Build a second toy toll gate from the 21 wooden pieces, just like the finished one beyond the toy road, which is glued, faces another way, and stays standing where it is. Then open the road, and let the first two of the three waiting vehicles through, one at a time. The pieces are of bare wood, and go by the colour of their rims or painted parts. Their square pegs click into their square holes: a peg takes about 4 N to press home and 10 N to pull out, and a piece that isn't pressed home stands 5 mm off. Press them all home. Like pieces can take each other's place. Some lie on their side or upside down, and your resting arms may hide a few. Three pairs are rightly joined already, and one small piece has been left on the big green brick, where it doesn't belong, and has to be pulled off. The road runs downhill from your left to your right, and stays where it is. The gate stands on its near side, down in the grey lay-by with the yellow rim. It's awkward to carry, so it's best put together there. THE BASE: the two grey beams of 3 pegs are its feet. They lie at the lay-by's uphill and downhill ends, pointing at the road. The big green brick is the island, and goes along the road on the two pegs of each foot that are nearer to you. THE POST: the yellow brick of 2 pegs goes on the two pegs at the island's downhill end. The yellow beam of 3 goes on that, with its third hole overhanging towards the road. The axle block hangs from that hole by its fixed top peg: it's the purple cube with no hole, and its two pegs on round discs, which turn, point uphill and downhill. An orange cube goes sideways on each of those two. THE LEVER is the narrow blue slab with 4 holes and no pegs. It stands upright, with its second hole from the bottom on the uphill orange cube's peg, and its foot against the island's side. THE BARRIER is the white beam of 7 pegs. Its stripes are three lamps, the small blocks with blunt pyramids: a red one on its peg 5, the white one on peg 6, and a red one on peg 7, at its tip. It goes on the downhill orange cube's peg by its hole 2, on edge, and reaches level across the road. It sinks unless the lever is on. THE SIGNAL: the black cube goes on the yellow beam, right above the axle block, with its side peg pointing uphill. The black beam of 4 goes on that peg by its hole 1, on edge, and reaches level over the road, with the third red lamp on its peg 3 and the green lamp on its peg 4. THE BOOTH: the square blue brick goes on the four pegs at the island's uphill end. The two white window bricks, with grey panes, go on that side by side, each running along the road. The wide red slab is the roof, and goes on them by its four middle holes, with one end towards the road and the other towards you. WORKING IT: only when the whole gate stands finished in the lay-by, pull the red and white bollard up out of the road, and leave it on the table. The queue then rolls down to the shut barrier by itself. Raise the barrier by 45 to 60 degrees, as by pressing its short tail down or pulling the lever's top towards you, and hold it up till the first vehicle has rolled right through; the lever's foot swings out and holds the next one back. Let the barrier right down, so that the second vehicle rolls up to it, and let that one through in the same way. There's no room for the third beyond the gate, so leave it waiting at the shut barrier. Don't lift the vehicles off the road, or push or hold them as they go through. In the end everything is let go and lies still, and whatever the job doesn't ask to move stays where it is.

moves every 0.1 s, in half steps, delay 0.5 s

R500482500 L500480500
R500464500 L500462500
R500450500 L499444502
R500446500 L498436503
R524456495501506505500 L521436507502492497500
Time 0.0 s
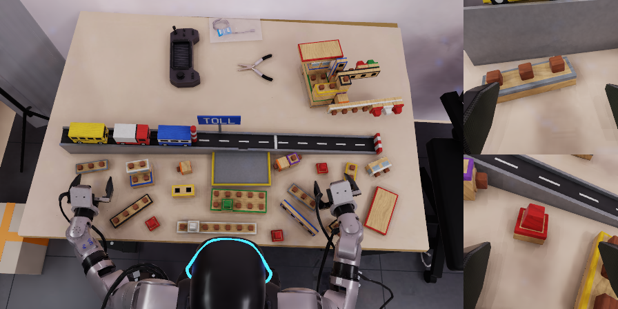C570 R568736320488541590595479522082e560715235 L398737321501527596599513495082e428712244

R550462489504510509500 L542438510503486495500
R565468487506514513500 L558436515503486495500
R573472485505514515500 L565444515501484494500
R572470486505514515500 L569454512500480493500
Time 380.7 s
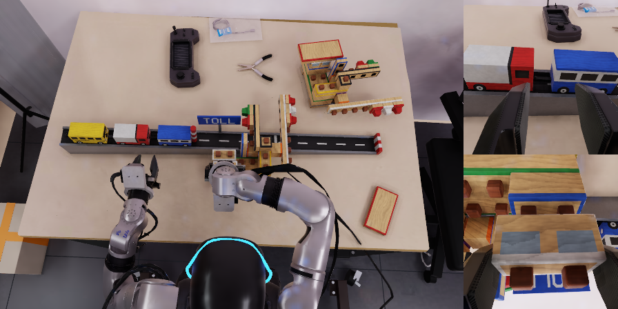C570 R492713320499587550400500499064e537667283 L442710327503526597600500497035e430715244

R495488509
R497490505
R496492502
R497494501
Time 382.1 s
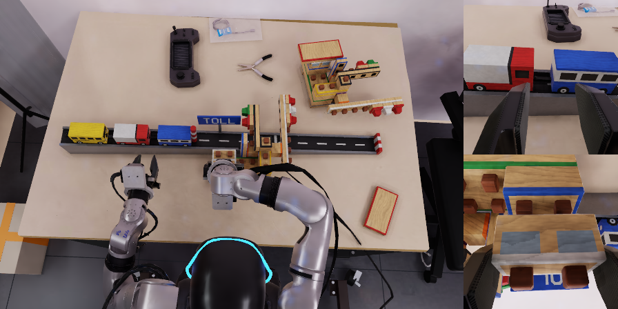C570 R492712321499586551400498501064e536666283 L442710327503526597600500497035e430715244

R503508499
R503506499
R503506499
R503506499
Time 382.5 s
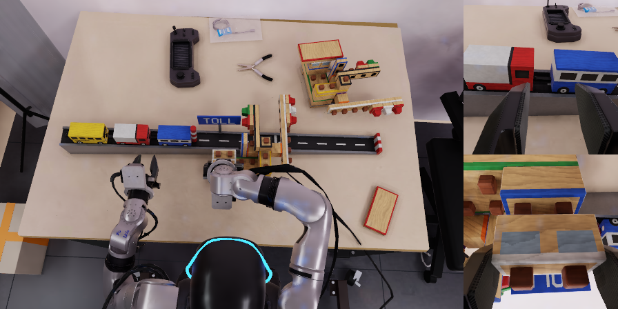C570 R492714322499586552400498502064e536666284 L442710327503526597600500497035e430715244

R503504499
hold
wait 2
R502504501
R502510501502500501490
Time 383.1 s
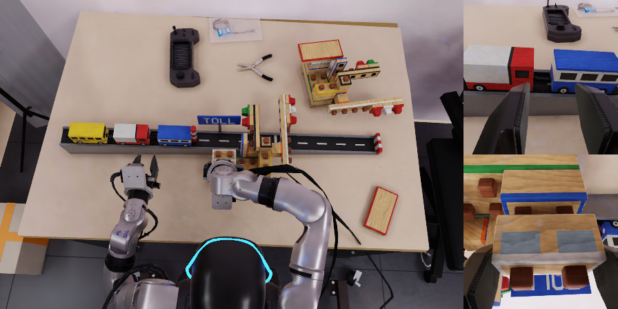C570 R492714321499586551400499501064e536667284 L442710327503526597600500497035e430715244

R499512502
R499510502
R500512500
R498512499
R498508499
R498506499
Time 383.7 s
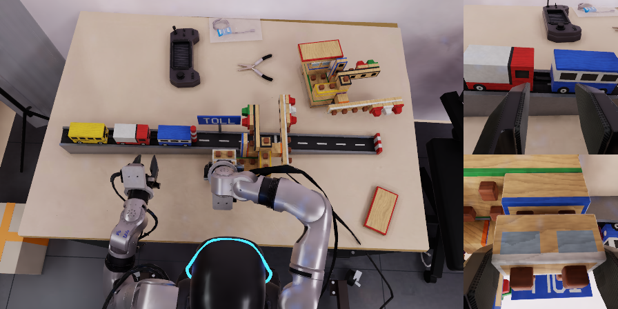C570 R492715322499585552400498501064e536667284 L442710327503526597600500497035e430715244

R500504500
R500504500
R500504500
R500504500
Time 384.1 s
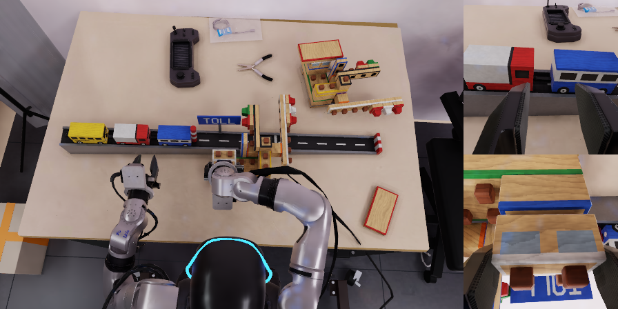C570 R492717322499585553400498501064e536668284 L442710327503526597600500497035e430715244

R500504500
R500504500
R501512494497500498490
R502520492
R503524490493498496490
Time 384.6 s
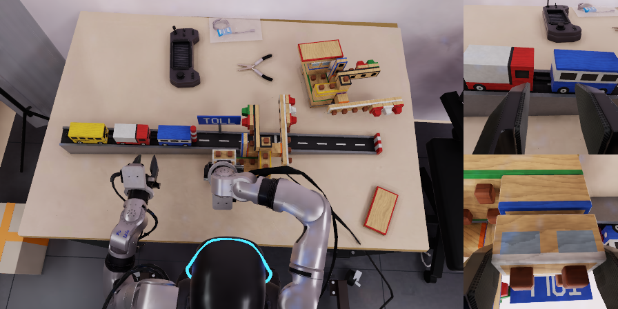C570 R492717322499585552400498501064e536668284 L442710327503526597600500497035e430715244

R504524489493498496490
R505528487491498495490
R504530484491498495490
R505532482490498494490
R505534482490498494490
R505532482490498494490
R505530482489498496490
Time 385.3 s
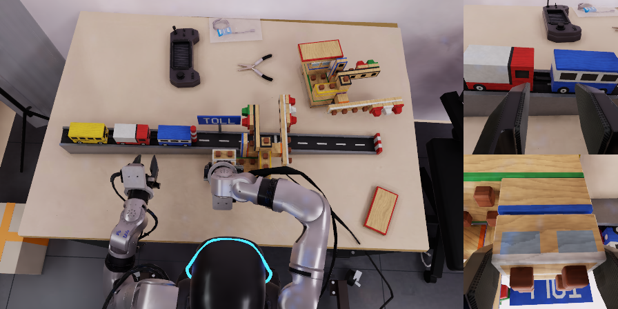C570 R492718322499585552400499501064e535669284 L442710327503526597600500497035e430715244

R505530482489498496490
R505530482489498496490
R505532482489498496490
R505532482489498496490
R505530482489498496490
R505530482489498496490
R503522488493498496490
R501512494497500498490
R499504497498500499490
R499496502502500501490
R500498500502500501519
R500498500500500500519
R500498500500500500516
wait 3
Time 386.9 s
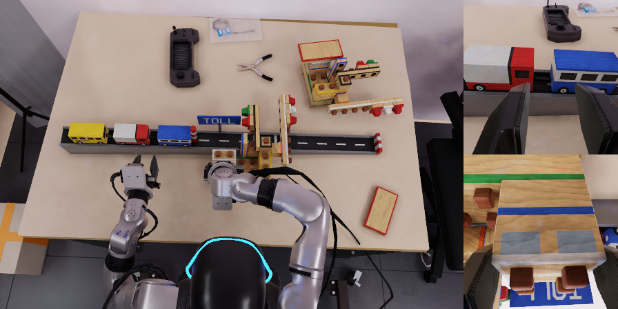C570 R492718322499585553400499501065e535669284 L442710327503526597600500497035e430715244

hold
hold
hold
hold
